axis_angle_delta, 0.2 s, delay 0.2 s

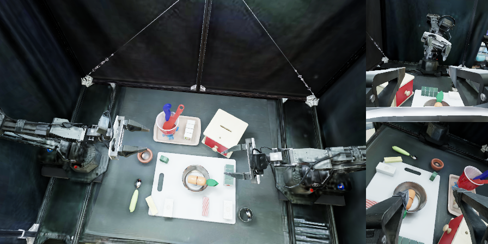R -23 -115 251, -6 92 -39, 93 19 32, 63. L 16 171 306, 4 -100 2, -100 -4 8, 63. Camera -274 25 1056, 44 3 -90, 10 -100 1

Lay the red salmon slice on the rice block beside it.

right position: -4.6 4.5 -6.5; rotation: -0.67 -0.49 0.55 35.8
left position: 0.0 0.0 0.0; rotation: -0.93 -0.35 -0.06 0.1
